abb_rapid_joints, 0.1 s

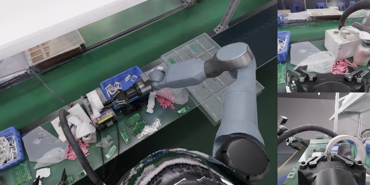R joints -160 -40 89 89 80 40 -42, 427 12 179, 3 100 -3, 100 -3 0, 9. L joints 108 -81 -73 -136 -14 34 45, 304 319 116, 80 -24 -56, -27 -96 2, 103. Camera 98 17 918, 38 -23 -90, -52 -86 0
T_ROB_R: MoveAbsJ [-160.3,-40.5,89.1,89.2,79.7,39.6,-41.6], vmax, fine, tool0;
T_ROB_R: g_MoveTo 9.0;
T_ROB_L: MoveAbsJ [108.2,-81.3,-73.0,-136.5,-14.3,34.2,45.2], vmax, fine, tool0;
T_ROB_L: g_MoveTo 103.2;

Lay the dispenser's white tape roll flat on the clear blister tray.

T_ROB_R: MoveAbsJ [-157.7,-37.7,89.2,91.4,80.6,37.5,-43.0], vmax, fine, tool0;
T_ROB_R: g_MoveTo 0.0;
